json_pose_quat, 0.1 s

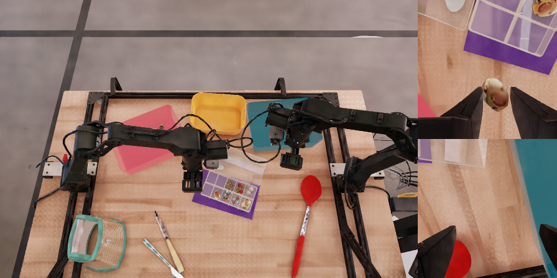R 85 -245 135, 0 1 -100, 98 -22 0, 70. L 29 65 82, 0 -2 -100, -100 1 0, 22. Camera -294 14 1052, 41 0 -91, 0 -100 0
{"right": {"position": [0.085, -0.245, 0.135], "rotation": [0.003, -0.781, -0.624, -0.003], "gripper": 0.070}, "left": {"position": [0.029, 0.065, 0.082], "rotation": [0.008, 0.703, -0.711, 0.005], "gripper": 0.022}}

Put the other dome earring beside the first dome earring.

{"right": {"position": [0.110, -0.284, 0.139], "rotation": [-0.001, -0.782, -0.624, -0.004]}, "left": {"position": [-0.006, 0.011, 0.073], "rotation": [0.006, 0.762, -0.647, 0.005], "gripper": 0.018}}
